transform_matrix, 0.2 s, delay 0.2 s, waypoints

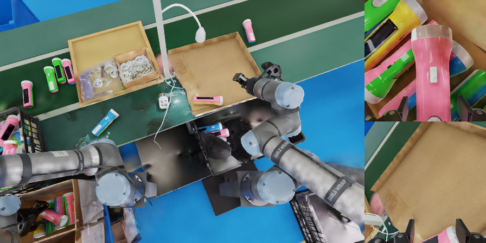R 456 -221 225, 64 23 -74, -33 -78 -53, 55. L -116 730 -85, -2 -32 -95, -93 35 -9, 64. Camera -7 39 954, 35 1 -94, -1 -100 -1
right matrix: 0.697 -0.331 0.636 0.456 -0.582 -0.779 0.231 -0.221 0.419 -0.532 -0.736 0.225; gripper: 0.055
left matrix: -0.359 -0.933 -0.022 -0.116 -0.883 0.347 -0.317 0.730 0.303 -0.094 -0.948 -0.085; gripper: 0.064

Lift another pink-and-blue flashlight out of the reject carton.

right matrix: 0.697 -0.328 0.637 0.456 -0.577 -0.785 0.227 -0.222 0.425 -0.526 -0.736 0.225
left matrix: -0.360 -0.933 -0.020 -0.115 -0.882 0.348 -0.318 0.731 0.303 -0.097 -0.948 -0.085; gripper: 0.022
